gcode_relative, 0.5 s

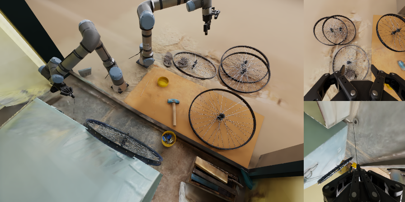R -116 -629 212, 85 -1 -53, -33 77 -55, 2. L 510 518 438, 34 6 -94, 17 -99 0, 87. Camera 808 -764 1251, -30 41 -86, 81 59 0

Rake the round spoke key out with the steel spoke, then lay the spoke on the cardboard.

T1 G91 G1 X-2.6 Y21.7 Z12.2 A0.0 B0.0 C0.0 S0.2
